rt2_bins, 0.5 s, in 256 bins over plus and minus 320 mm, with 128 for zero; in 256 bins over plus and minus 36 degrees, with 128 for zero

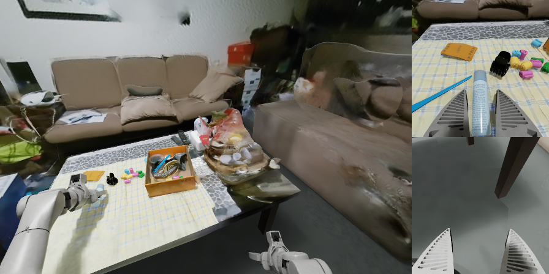R 422 -243 -159, 50 -1 -86, 0 -100 2, 119. L 618 568 25, 70 19 -69, 28 -96 2, 64. Base. Camera 37 25 695, 86 0 -50, 0 -100 0

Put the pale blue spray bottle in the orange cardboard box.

0 128 128 128 128 128 128 2 128 128 128 129 128 128 211 128 128 128
